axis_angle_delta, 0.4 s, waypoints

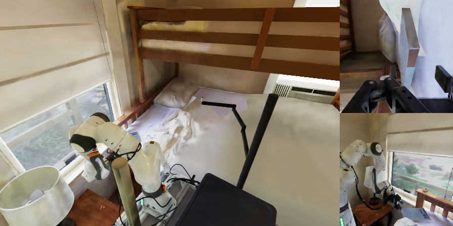R 440 -150 333, 4 -100 -3, 3 3 -100, 61. Camera -412 395 1276, 49 -69 -53, -82 -58 0

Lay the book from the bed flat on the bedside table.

position: 0.1 -3.8 0.2; rotation: -0.60 0.59 -0.54 3.2
